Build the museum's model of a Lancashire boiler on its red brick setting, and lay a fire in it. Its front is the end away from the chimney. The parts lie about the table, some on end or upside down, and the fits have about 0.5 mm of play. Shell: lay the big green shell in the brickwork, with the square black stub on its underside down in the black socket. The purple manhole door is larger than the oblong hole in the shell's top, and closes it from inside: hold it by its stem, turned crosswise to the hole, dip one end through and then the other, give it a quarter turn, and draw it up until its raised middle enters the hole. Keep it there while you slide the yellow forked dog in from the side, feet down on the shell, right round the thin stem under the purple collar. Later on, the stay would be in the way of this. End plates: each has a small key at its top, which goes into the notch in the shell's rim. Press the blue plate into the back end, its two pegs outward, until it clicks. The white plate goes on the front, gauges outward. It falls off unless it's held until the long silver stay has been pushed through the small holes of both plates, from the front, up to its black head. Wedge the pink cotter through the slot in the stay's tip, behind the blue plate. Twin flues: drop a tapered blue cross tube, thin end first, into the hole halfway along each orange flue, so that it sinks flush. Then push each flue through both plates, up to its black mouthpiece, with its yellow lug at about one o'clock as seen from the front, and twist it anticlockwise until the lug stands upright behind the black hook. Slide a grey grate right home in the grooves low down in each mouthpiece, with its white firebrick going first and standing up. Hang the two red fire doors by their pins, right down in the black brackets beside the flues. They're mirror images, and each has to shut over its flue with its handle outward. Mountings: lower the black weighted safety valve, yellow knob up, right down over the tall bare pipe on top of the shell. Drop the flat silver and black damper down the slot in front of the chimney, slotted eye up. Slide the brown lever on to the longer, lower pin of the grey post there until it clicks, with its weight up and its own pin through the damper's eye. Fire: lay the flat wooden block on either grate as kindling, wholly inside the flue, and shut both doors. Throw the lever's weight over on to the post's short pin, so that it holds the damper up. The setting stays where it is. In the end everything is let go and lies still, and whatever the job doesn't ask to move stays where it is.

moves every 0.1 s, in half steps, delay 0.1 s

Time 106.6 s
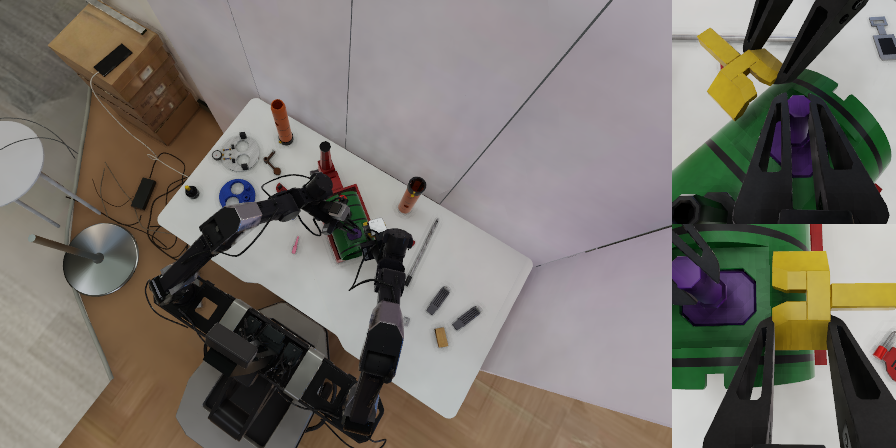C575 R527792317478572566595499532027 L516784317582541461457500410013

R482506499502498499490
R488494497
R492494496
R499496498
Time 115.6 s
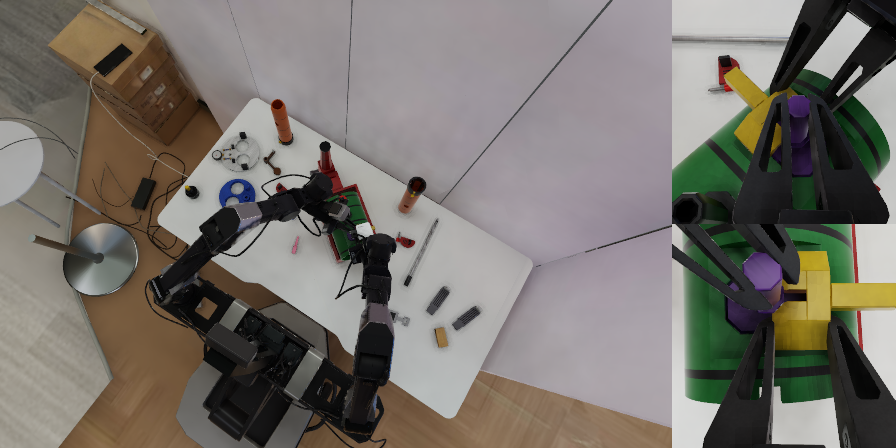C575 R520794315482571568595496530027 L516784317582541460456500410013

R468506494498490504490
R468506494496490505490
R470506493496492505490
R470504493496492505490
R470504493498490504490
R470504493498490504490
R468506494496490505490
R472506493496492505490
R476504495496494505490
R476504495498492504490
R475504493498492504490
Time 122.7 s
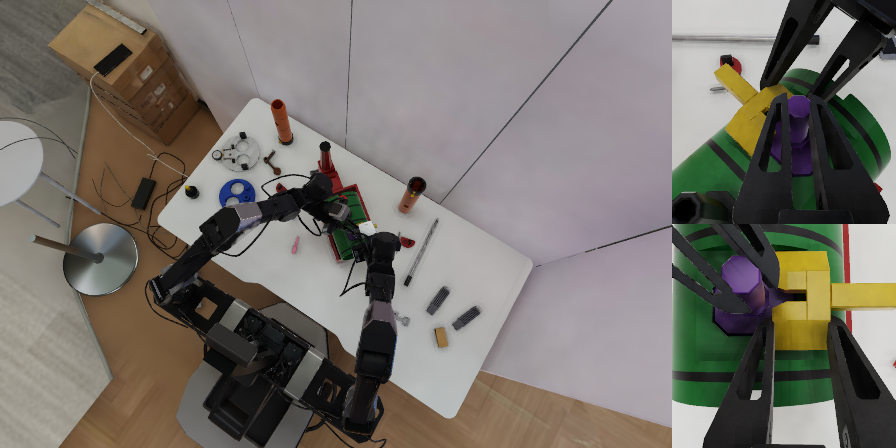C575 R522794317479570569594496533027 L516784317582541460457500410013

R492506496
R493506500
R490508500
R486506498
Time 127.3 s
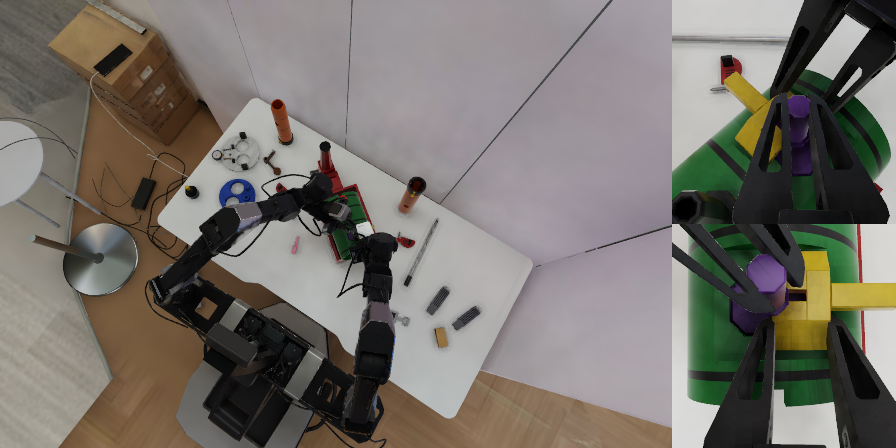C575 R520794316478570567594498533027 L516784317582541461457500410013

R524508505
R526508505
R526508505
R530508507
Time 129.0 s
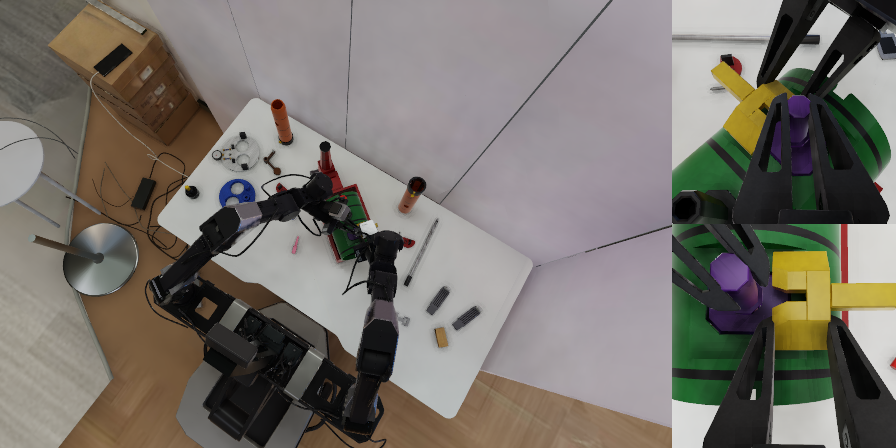C575 R523794317478570567594496535027 L516784317582541461457500410013

R497500500501502502490
R495502496500502503490
R494504495
R495504496
R495504496
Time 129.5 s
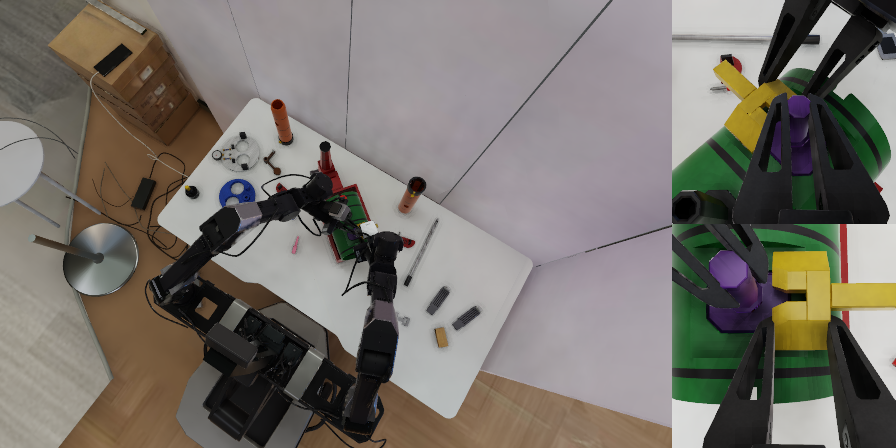C575 R523794317478570568594497533027 L516784317582541461457500410013

R496502495
R495500496
R494496499
R494502502
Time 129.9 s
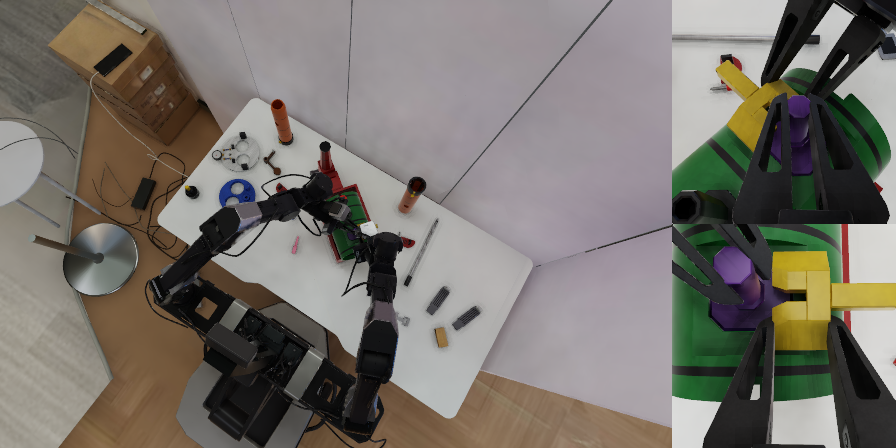C575 R522794316478570568594497533027 L516784317582541461457500410013

R494510502496498501490
R494512505
R495516504
R496518501
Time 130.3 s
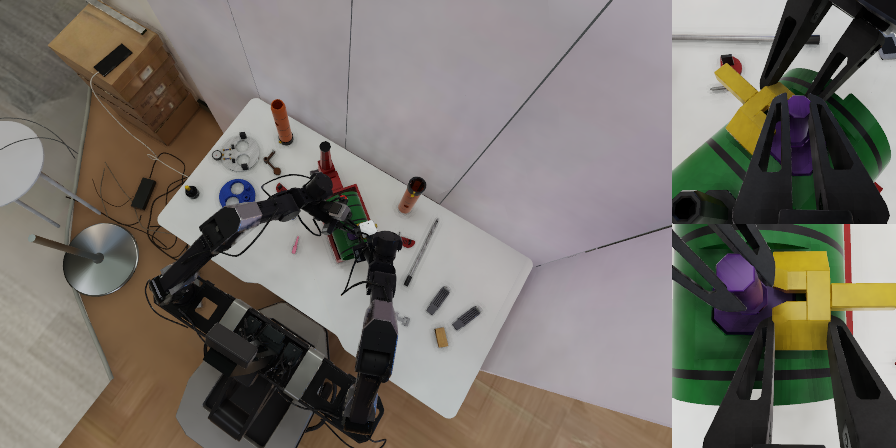C575 R522794317478570567594497534027 L516784317582541461457500410013

R498512497
R498508491498500501490
R500506490
R499504488
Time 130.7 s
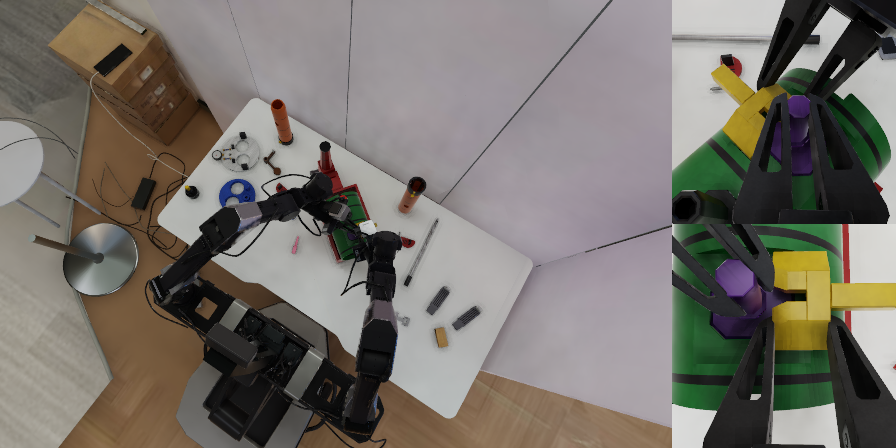C575 R522794317478570568594496534027 L516784317582541461457500410013

R499504488
R497508492
R493512498
R491512502
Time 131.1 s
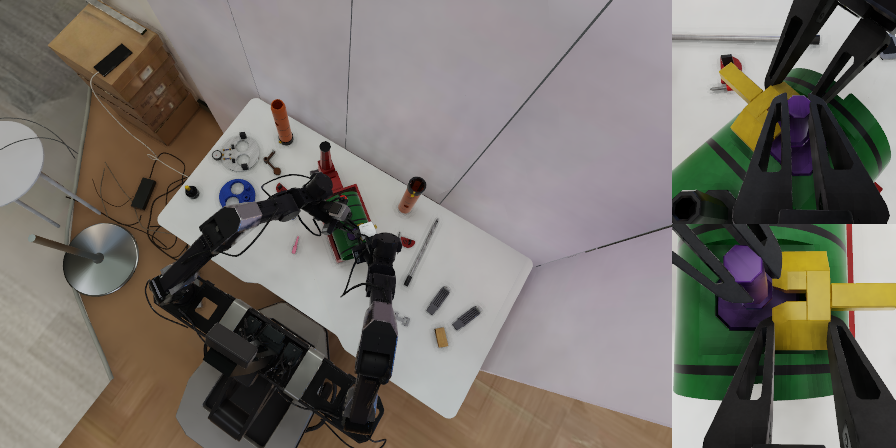C575 R522794316478570568594497534027 L516784317582541461457500410013

R491514502
R489510498
R485506493
R484504492
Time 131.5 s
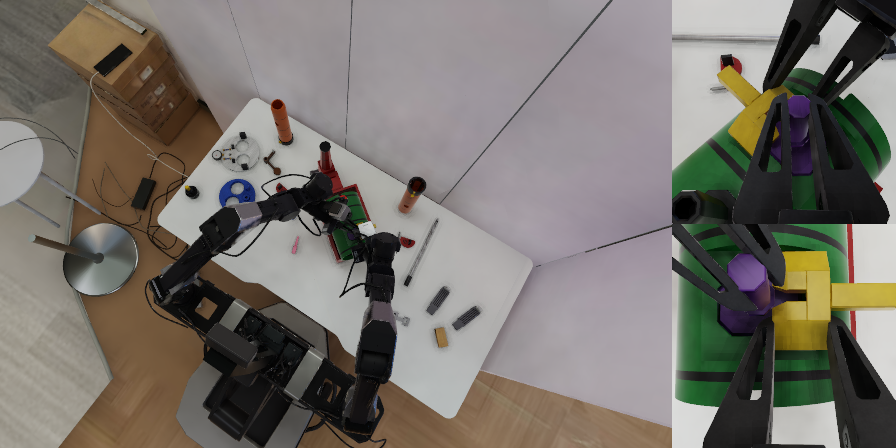C575 R521794317478569569594497533027 L516784317582541461457500410013

R481504491497498502490
R481504491
R484504492
R478504491496496505490
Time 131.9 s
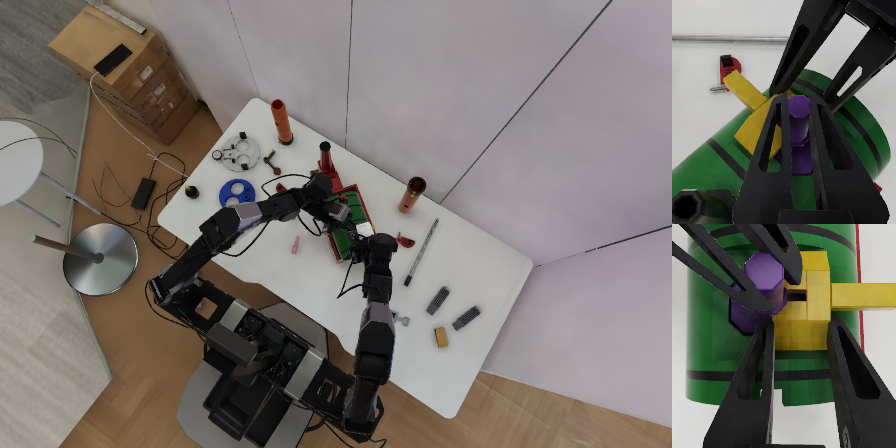C575 R520794316479570568595497532027 L516784317582541460457500410013

R473504490496496505490
R474504492498496504490
R474506492497494502490
R474506492495492504490
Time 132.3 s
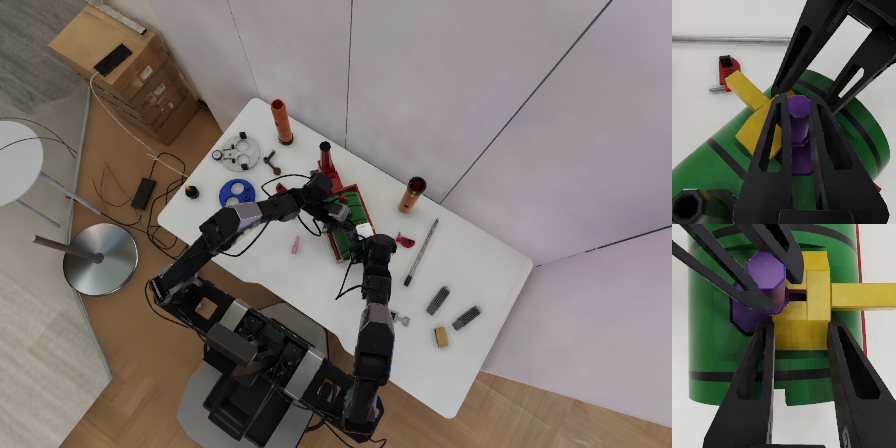C575 R520794316480570569595497530027 L516784317582541460456500410013

R474506492496492505490
R475504493496492505490
R475504493498492504490
R475504493498492504490
R475504493496494505490
R475504493496494505490
R478504494497492502490
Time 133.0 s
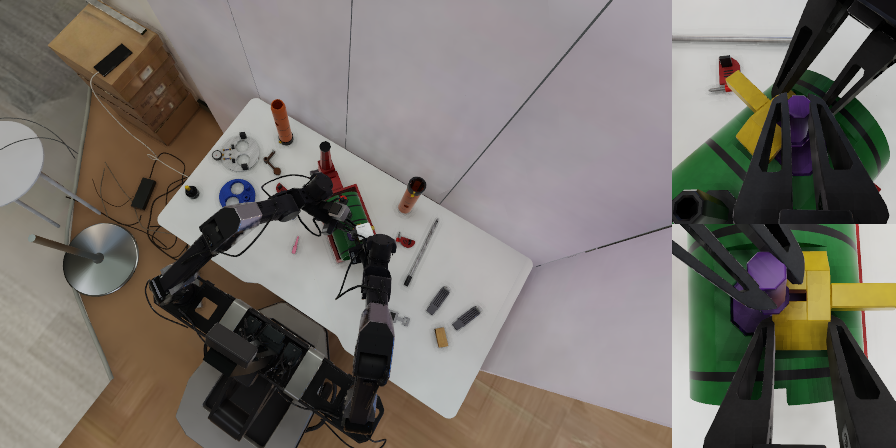C575 R520794315480570569595497530027 L516784317582541460456500410013

R481504494497492502490
R484502495497494502490
hold
R504502502
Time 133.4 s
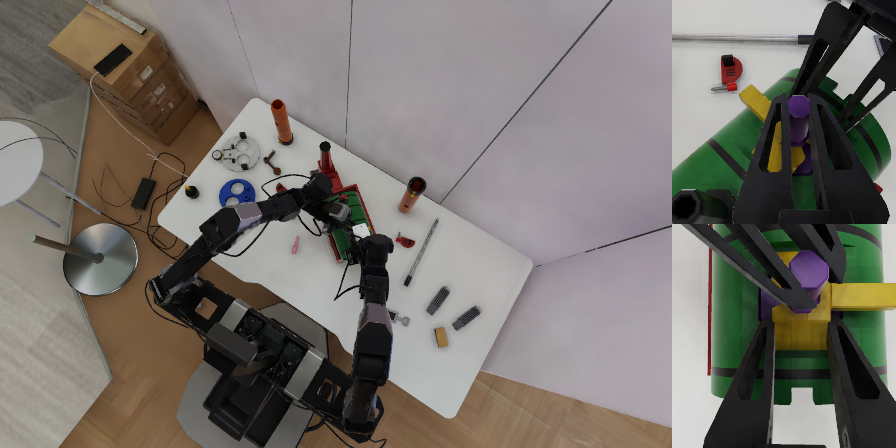C575 R516794315476570567594500533027 L516784317582541461457500410013

R504502502
R504502502
R503502500
hold
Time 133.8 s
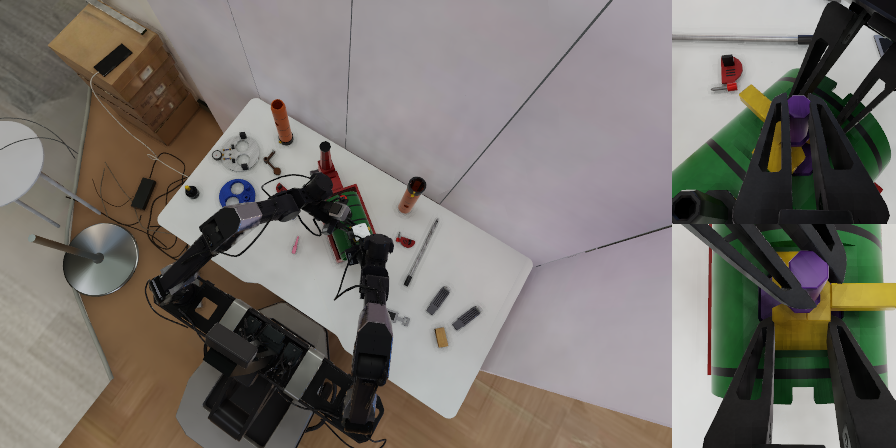C575 R516794315476571567594500533027 L516784317582541461457500410013

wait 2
R503502500500502500514 L500500500500500500514
R503502500500502500511 L500500500500500500511
R503500500500500500509 L500500500500500500508
R501496502 L498518501
R501494502 L498522501498498507500
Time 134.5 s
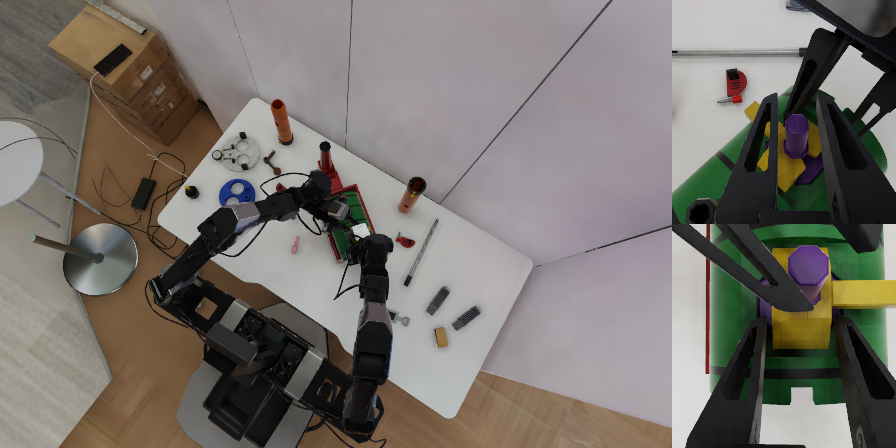C575 R517795314477571566594500533037 L516780317583538460456503410023

R498494501 L498520501499498506500
R500496500 L498514501
L500506500
L500504500
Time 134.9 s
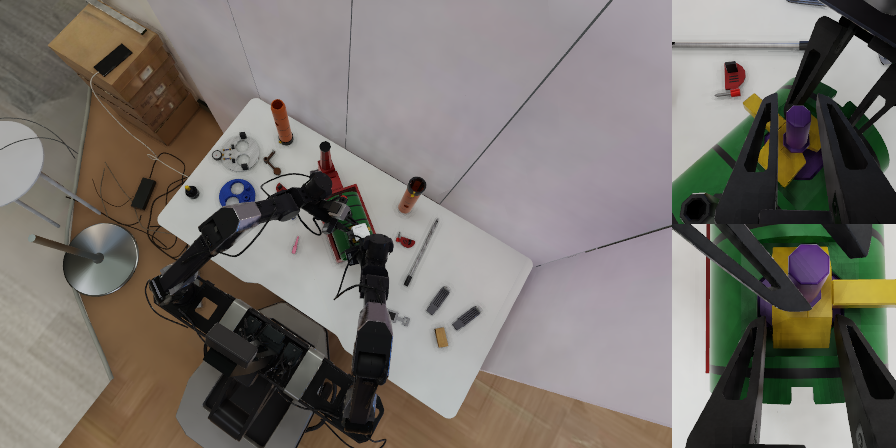C575 R517795314477571566594500533037 L516782317583540461457501410023

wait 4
R502488493 L485486506498498504519
R507474485501502502500 L472470513496494508519
R522448469500508500500 L469460515488480521511
R534434452500512500500 L471452511482466533500
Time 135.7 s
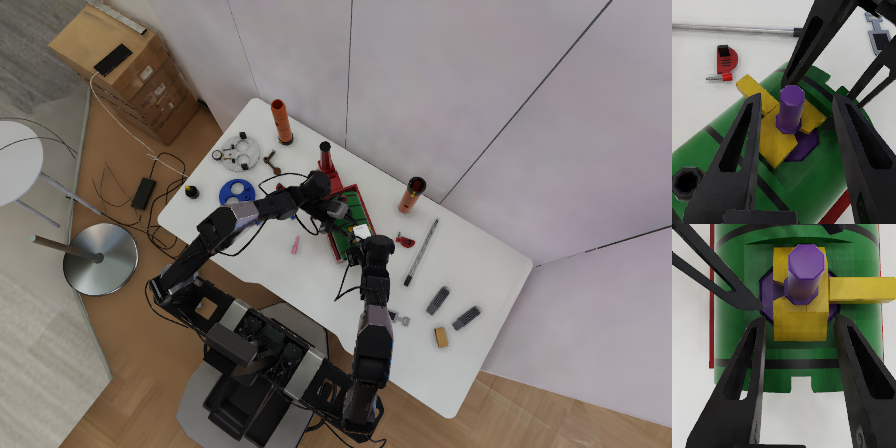C575 R517792313477571566594500533037 L513783318581545463461494408040

R547422433500518500500 L471458501480458540500
R556420421500524500500 L469466498480454540500
R561428408499530498500 L465486496481450539500
R561438400499532498500 L461504501484448539500
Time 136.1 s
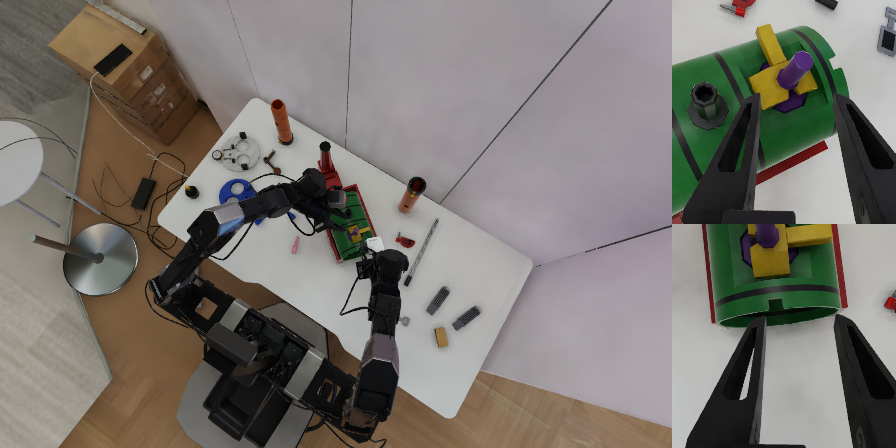C575 R526778300485571568598500521037 L506778321574564481497474404041

R556450391497534500500 L457528509486448538500
R552458389497536500500 L455546516486446535500
R546466384497538500500 L449562522489444533500
R541472380498540501500 L444574522489446533500
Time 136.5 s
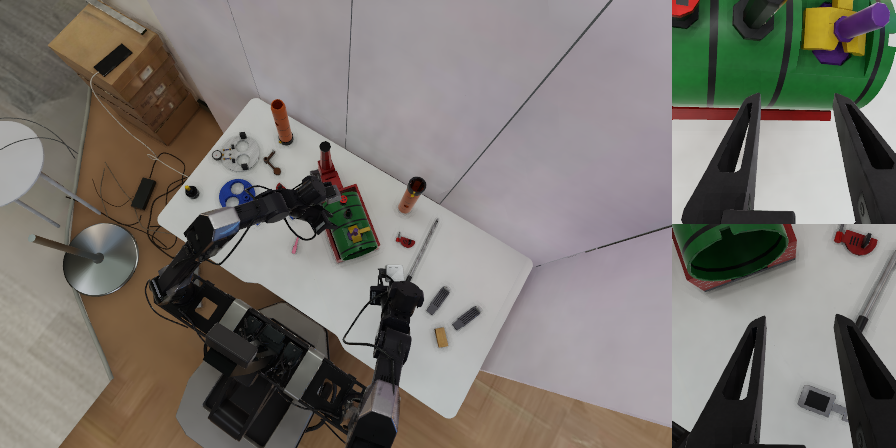C575 R537768279502573569600500497037 L497785325559581501543470415041

R533480376498540501500 L438578521493446530500
R526486374497540500500 L435580523495444531500
R518496373499538498500 L425578520499442528500
R511502373500540500500 L423574520503442528500
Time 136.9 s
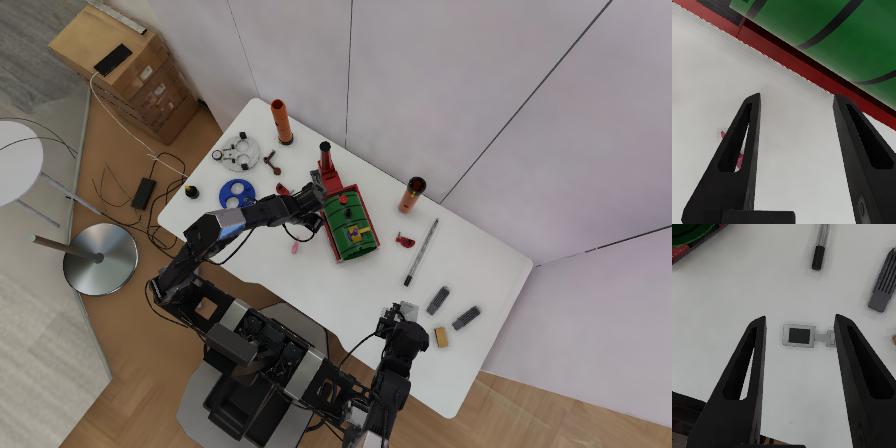C575 R543764256520573565596500471037 L485800331537591518579479442041

R504512378500540500500 L415570516506444528500
R499516384500538500500 L415562516509444526500
R496516414500528500500 L410556512514444522500
R496512441500520500500 L406550510518444521500
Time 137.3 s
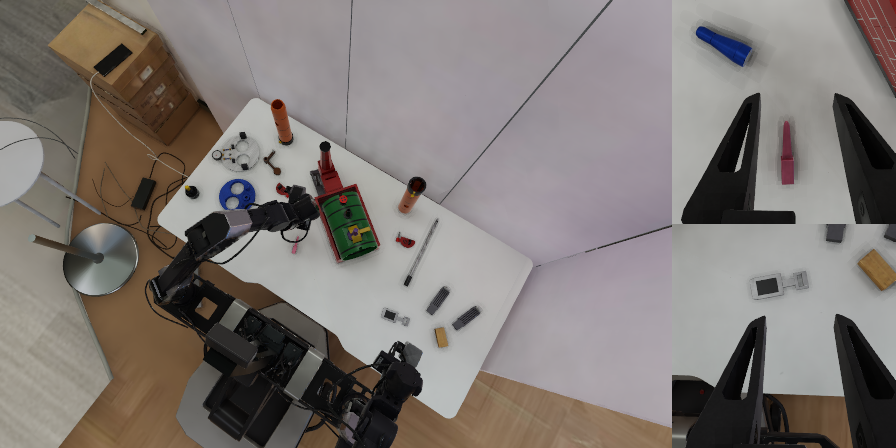C575 R544766233535573558585501448037 L468812335509594534598497480041

R499508471500512500500 L402542505524448522500
R500506483499506498500 L402536502529450523500
R500504493 L405528496535454524500
R499502496 L405524493541460525500
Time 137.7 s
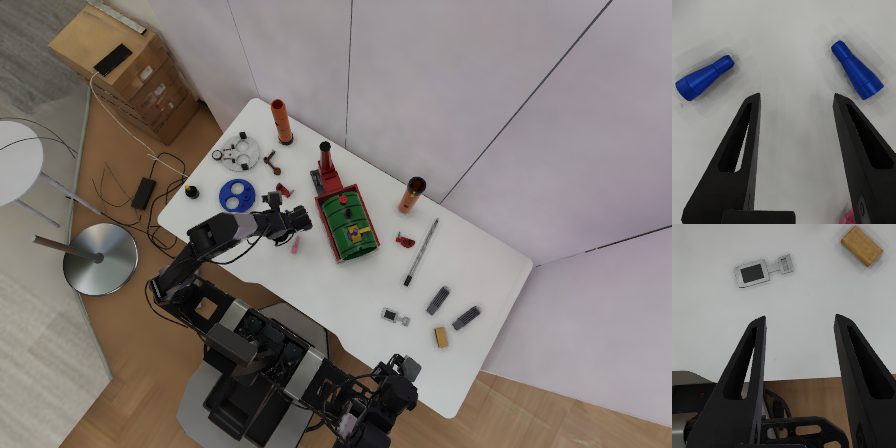C575 R544767228540573556581501442037 L449819338480584550597510521041

L410512492548468524500
L412504493554474522500
L426496500555484517500
L433492507554492512500
